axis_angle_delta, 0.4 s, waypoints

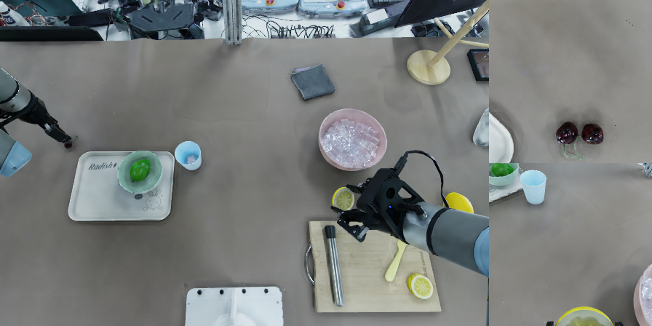R 319 -258 226, 42 35 -84, 76 -63 11, 58. L 585 531 65, 0 0 -100, 73 69 0, 76. Camera 198 -31 823, 34 -1 -94, -2 -100 0

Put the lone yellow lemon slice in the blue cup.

right position: 1.9 4.4 3.2; rotation: 0.71 -0.56 -0.43 6.6; gripper: 1.7
left rotation: -0.01 -0.69 0.72 0.1; gripper: 7.6
